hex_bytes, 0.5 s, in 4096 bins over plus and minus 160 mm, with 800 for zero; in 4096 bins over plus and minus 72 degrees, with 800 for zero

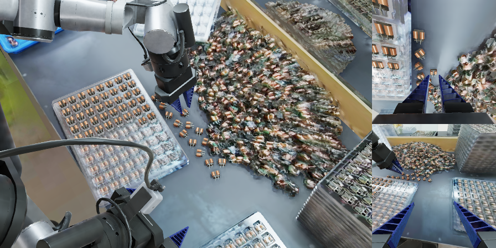R -37 783 281, 59 57 57, 68 3 -73, 103. L -6 884 607, 15 98 -8, 73 -6 69, 27. Camera 914, 0 85 53, 100 0 0

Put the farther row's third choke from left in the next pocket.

80080080080080080000081B7F78877F88027FDE86
